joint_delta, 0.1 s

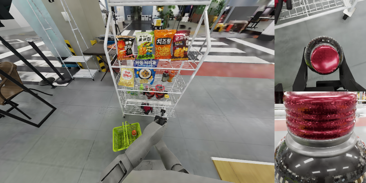R joints -1 -1 17 44 5 50 -41, 531 -198 -557, 93 -34 11, -35 -94 2, 65. L joints 10 2 -49 -86 45 49 -45, 492 -169 -427, 50 -20 -84, -36 -93 1, 61. Torso joints -555. Base. Camera 159 61 346, 68 0 -73, 0 -100 0

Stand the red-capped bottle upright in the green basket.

R495503502496501510502460 L503500502502499496495501 B500500500
